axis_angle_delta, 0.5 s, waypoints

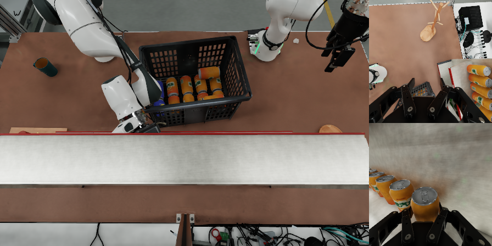R 780 -77 351, 79 45 -42, 49 -87 0, 67. L 430 488 483, 24 7 -97, 95 -24 21, 77. Camera 830 11 1019, -32 -1 -95, 0 100 -1

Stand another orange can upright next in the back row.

right position: 0.1 0.1 -0.3; rotation: 0.50 -0.86 -0.13 0.8; gripper: 8.7
left position: 0.0 0.0 0.0; rotation: -0.24 -0.48 -0.84 0.1
